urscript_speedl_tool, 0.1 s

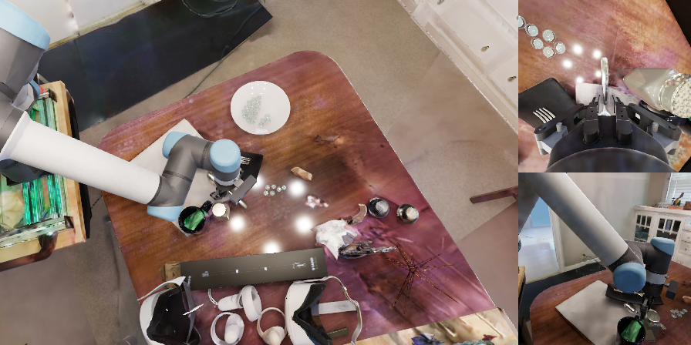R -104 920 194, -8 99 -10, -65 -13 -75, 25. Camera 948, 0 96 27, 100 0 0

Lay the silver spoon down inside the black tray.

speedl(in_tool([0.000, -0.001, 0.010, 0.00, 0.00, 0.00]), a=5)
rq_move(179)
